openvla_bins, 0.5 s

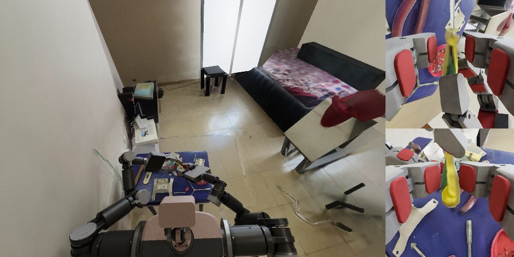R -90 294 1200, -60 -2 80, 78 -25 58, 20. L -111 282 1230, 77 22 60, 47 -83 -30, 47. Camera 1225, -3 -67 -74

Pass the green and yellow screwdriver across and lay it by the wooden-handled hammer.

128 128 128 128 128 128 45 128 128 128 128 128 128 111
